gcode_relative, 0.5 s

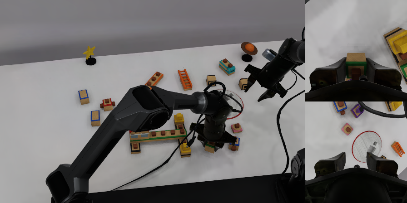R 334 -270 155, 20 26 -94, 60 73 33, 44. L 222 -115 48, 13 -7 -99, 52 86 0, 31. Camera -489 151 1047, 68 -7 -73, -11 -99 0

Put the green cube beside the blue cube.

T1 G91 G1 X0.0 Y0.0 Z0.0 A0.0 B0.0 C0.0 S43.9
T2 G91 G1 X-4.9 Y-3.5 Z-17.8 A-0.3 B-0.4 C0.5 S0.0
